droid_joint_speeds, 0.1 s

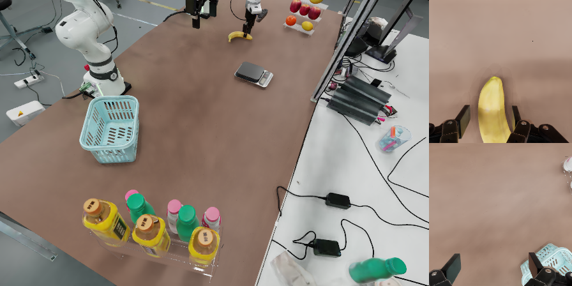R joints 2 -5 -1 -91 -2 90 6, 535 -516 525, 6 -3 -100, -7 -100 2, 88. L joints -24 15 1 -147 1 161 -19, 416 364 33, -1 1 -100, -6 -100 -1, 58. Camera 855 -1140 881, -21 54 -81, 89 45 7

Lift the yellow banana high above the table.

[0.00, 0.00, 0.00, 0.00, 0.00, 0.00, 0.00, 0.00, 0.00, 0.08, 0.00, 0.01, 0.00, 0.06, 0.00, 0.33]
